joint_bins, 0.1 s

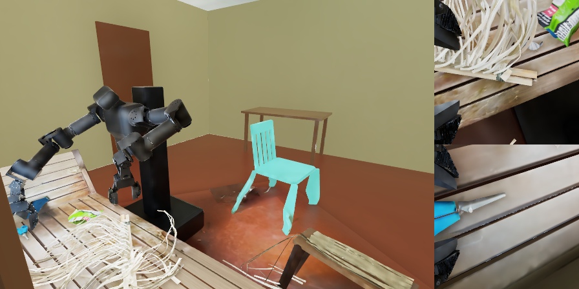R joints -67 -13 92 -39 -37 26 39, 587 -90 9, 18 37 -91, 93 -36 3, 67. L joints -30 105 -51 -122 12 -4 -62, 267 380 203, -9 -24 -97, -94 35 0, 69. Camera 802 1329 790, -77 -57 -28, -59 81 0

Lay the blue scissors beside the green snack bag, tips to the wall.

128 126 128 124 127 130 126 184 128 128 128 128 128 128 128 216
